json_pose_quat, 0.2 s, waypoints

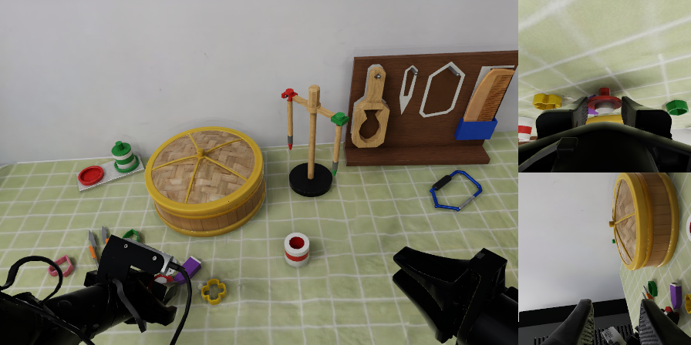R 223 -115 187, 79 57 -20, -16 -12 -98, 25. L 309 207 24, 63 -31 -71, 44 90 0, 39. Camera 18 20 539, 71 4 -70, -1 -100 -7
{"right": {"position": [0.223, -0.115, 0.187], "rotation": [0.564, -0.689, 0.353, -0.287], "gripper": 0.025}, "left": {"position": [0.309, 0.207, 0.024], "rotation": [0.368, 0.208, 0.902, -0.086], "gripper": 0.039}}

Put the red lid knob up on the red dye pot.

{"right": {"position": [0.223, -0.113, 0.188], "rotation": [0.566, -0.689, 0.352, -0.284], "gripper": 0.024}, "left": {"position": [0.308, 0.204, 0.051], "rotation": [0.365, 0.202, 0.904, -0.095], "gripper": 0.032}}
